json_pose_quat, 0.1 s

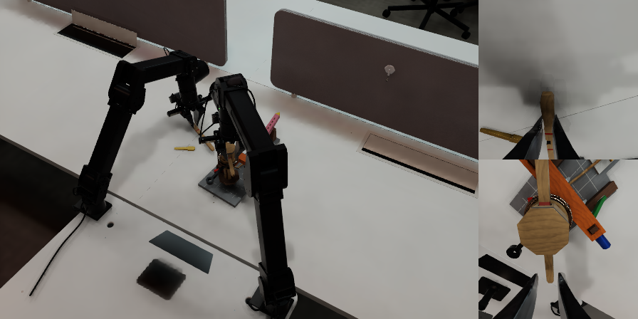R 248 -21 180, -2 -1 -100, 65 -76 -1, 22. L 435 241 24, -9 -16 -98, 88 -47 0, 11. Camera -491 -472 1125, 58 33 -74, 50 -86 0
{"right": {"position": [0.248, -0.021, 0.180], "rotation": [0.000, 0.937, 0.349, -0.012], "gripper": 0.022}, "left": {"position": [0.435, 0.241, 0.024], "rotation": [0.045, 0.853, 0.514, -0.077], "gripper": 0.011}}

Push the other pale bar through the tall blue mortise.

{"left": {"position": [0.434, 0.241, 0.046], "rotation": [0.048, 0.853, 0.514, -0.074], "gripper": 0.000}}
